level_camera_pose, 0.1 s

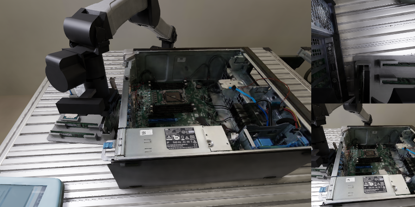R -138 387 323, 4 97 -26, -100 5 7, 28. Camera 451, 1 73 69, 100 -2 0
R465597331504597474400505507028

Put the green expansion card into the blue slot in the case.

R465595330503596472400505507028
